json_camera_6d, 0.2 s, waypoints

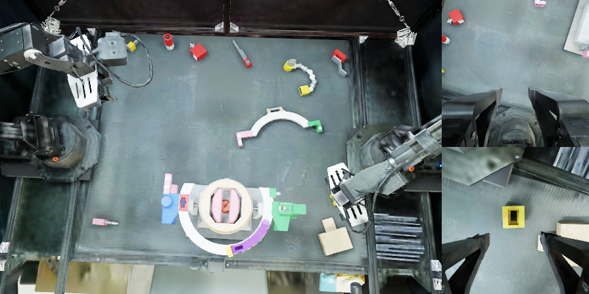R 324 138 919, 25 20 95, 28 92 -27, 59. L -248 -128 768, 32 19 93, 24 93 -28, 32. Camera 1008, 0 -27 -96
{"right": {"position": [0.324, 0.138, 0.919], "rotation": [0.926, -0.337, -0.174, 0.285, 0.921, -0.266], "gripper": 0.059}, "left": {"position": [-0.248, -0.128, 0.768], "rotation": [0.916, -0.310, -0.255, 0.238, 0.931, -0.275], "gripper": 0.032}}

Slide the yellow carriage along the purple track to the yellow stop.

{"right": {"position": [0.327, 0.139, 0.933], "rotation": [0.919, -0.351, -0.178, 0.301, 0.918, -0.259], "gripper": 0.059}, "left": {"position": [-0.249, -0.128, 0.768], "rotation": [0.916, -0.309, -0.255, 0.238, 0.932, -0.275], "gripper": 0.033}}
